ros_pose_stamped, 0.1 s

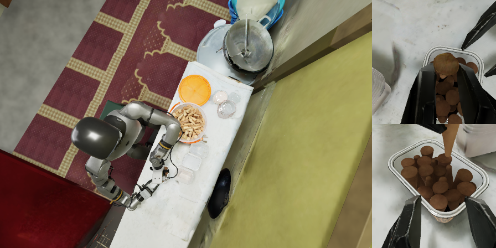R 249 -175 55, 28 85 -45, 95 -32 -2, 36. L 265 -124 101, 47 -60 -65, -81 -58 -5, 16. Camera 249 171 1035, -2 4 -100, 86 50 0
right_pose: {position: {x: 0.2487, y: -0.1751, z: 0.0549}, orientation: {x: -0.695, y: -0.492, z: -0.420, w: 0.313}}
right_gripper: {position: 0.0360}
left_pose: {position: {x: 0.2652, y: -0.1240, z: 0.1007}, orientation: {x: 0.805, y: -0.423, z: 0.380, w: 0.170}}
left_gripper: {position: 0.0162}

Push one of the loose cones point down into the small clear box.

right_pose: {position: {x: 0.2526, y: -0.1725, z: 0.0568}, orientation: {x: -0.690, y: -0.496, z: -0.426, w: 0.311}}
right_gripper: {position: 0.0350}
left_pose: {position: {x: 0.2681, y: -0.1288, z: 0.1032}, orientation: {x: 0.806, y: -0.406, z: 0.392, w: 0.177}}
left_gripper: {position: 0.0097}
